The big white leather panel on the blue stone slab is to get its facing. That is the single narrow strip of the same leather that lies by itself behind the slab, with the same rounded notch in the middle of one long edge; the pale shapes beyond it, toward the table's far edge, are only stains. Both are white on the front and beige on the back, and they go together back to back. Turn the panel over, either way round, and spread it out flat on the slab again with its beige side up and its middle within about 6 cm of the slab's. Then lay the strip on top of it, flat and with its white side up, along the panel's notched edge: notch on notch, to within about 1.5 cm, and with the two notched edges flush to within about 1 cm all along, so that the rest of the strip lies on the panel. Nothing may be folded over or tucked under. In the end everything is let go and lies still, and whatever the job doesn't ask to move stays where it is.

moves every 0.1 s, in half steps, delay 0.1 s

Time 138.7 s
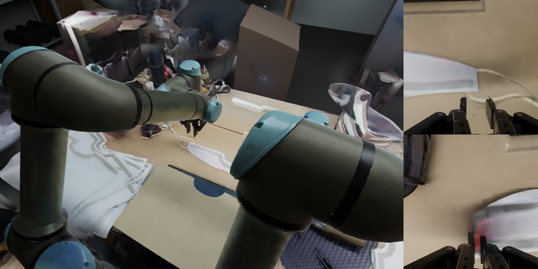C546 R586705384500600500412500547009 L489692438500600500412500547030

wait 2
L495508493500498500500
L492516486500496500500
L485536474500492500500
L482546466500490500500
L485552474500494500500
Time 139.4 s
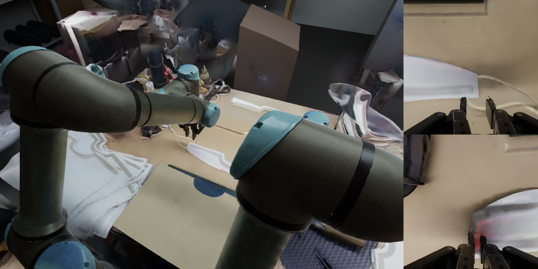C546 R585705385500600500412500547009 L487696435500600500410500544030

L492546486
L499534498
L499524498
L500512500500498500470
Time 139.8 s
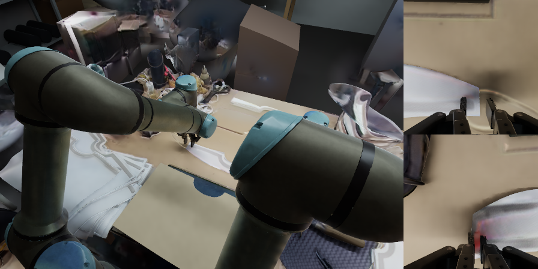C546 R585705385500600500412500547009 L486704432500600500410500543030

L499506498500498500470
L499502498500500500471
L499502498500500500488
L500502500500500500491
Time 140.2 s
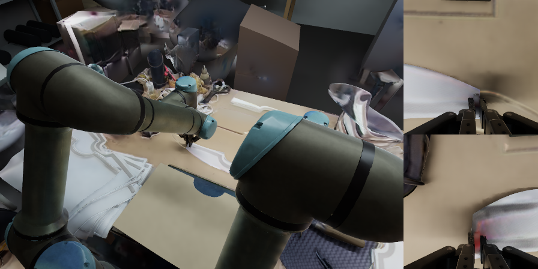C546 R585705385500600500412500547009 L486705432500600500409500542009

L500502500500500500491
L500500500500502500491
hold
hold
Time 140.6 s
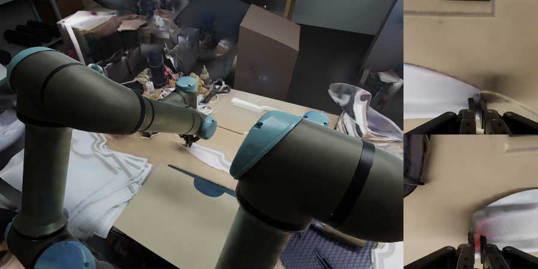C546 R585705385500600500412500547009 L486705432500600500409500542009

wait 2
R502490499 L500492500
R502480499 L500482500
R496454495 L499458498
R491436493 L497438497
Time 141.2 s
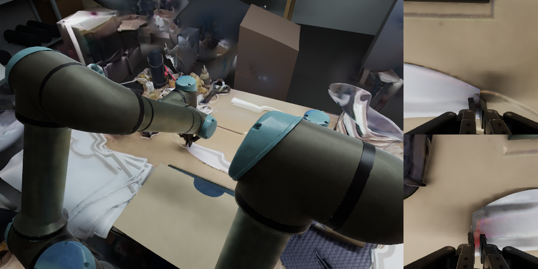C546 R585702384500600500412500547009 L486703432500600500410500543009

R463440472500504500491 L472438484500502500491
R438458454 L450450473500504500491
R421478440500508500491 L430468462500506500491
R424484441500506500491 L429478458500506500491
